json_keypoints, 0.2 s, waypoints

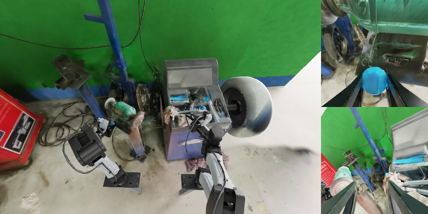R 305 -165 1048, 83 56 0, 50 -74 -44, 46. L 338 365 861, 83 -29 -47, -35 -94 -3, 34. Camera -120 -1 1676, 62 1 -79, 3 -100 0
{"right": {"points": [205.6, -232.7, 1047.6, 288.6, -141.1, 1062.3, 321.6, -189.9, 1033.2]}, "left": {"points": [237.9, 399.8, 918.3, 328.4, 339.9, 860.4, 347.0, 390.3, 862.3]}}

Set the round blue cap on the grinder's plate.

{"right": {"points": [205.5, -233.1, 1049.6, 289.0, -142.0, 1063.2, 321.4, -190.9, 1034.2]}, "left": {"points": [235.4, 396.4, 903.9, 325.4, 337.0, 846.0, 341.6, 382.0, 844.9]}}
